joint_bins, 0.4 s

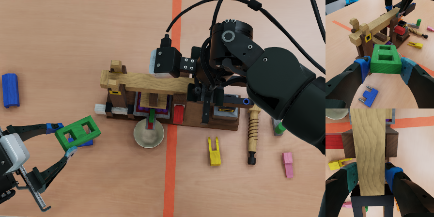R joints 57 22 -74 70 49 38 -66, 320 -51 136, 4 17 -98, 100 -9 2, 28. L joints 30 -69 22 92 -24 -21 -42, 204 167 192, 56 -78 -26, -82 -57 -6, 36. Camera 44 4 914, 29 1 -96, 3 -100 0

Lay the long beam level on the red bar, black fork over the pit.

125 123 126 118 122 130 134 0 128 128 128 128 128 128 128 0
